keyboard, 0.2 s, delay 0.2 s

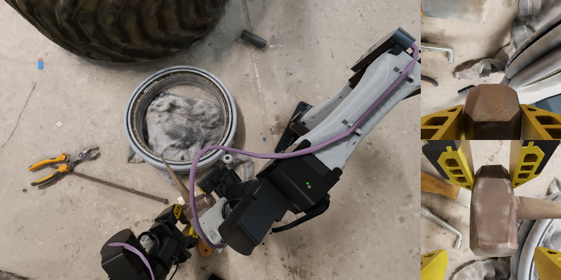R 12 531 -31, -51 85 -12, -61 -27 74, 73. L -59 575 -69, 33 74 59, -62 -30 72, 41. Camera 723, 0 98 20, 100 0 0

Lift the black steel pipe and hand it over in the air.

L> a5 f7 s1 i1 e8 j7 x41
